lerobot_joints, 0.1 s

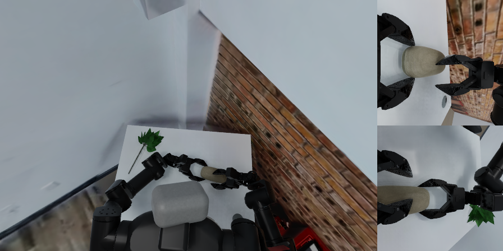R joints 17 -38 1 -122 6 21 70, 312 -166 64, 13 70 -70, 99 -16 2, 52. L joints -28 17 -53 -63 12 -11 -57, 354 -130 16, -17 -93 -34, -98 18 0, 74. Camera 33 -28 1309, 44 2 -90, 7 -100 2
{"right_j1.pos": 16.9, "right_j2.pos": -38.4, "right_j3.pos": 1.1, "right_j4.pos": -121.8, "right_j5.pos": 6.1, "right_j6.pos": 21.2, "right_j7.pos": 70.5, "right_grip.pos": 56, "left_j1.pos": -28.0, "left_j2.pos": 16.5, "left_j3.pos": -52.8, "left_j4.pos": -62.9, "left_j5.pos": 12.1, "left_j6.pos": -10.8, "left_j7.pos": -57.5, "left_grip.pos": 80}

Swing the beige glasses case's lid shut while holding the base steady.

{"right_j1.pos": 17.0, "right_j2.pos": -38.3, "right_j3.pos": 1.5, "right_j4.pos": -121.1, "right_j5.pos": 6.5, "right_j6.pos": 21.8, "right_j7.pos": 70.2, "right_grip.pos": 56, "left_j1.pos": -28.1, "left_j2.pos": 16.6, "left_j3.pos": -53.0, "left_j4.pos": -62.9, "left_j5.pos": 12.2, "left_j6.pos": -10.8, "left_j7.pos": -57.4, "left_grip.pos": 65}
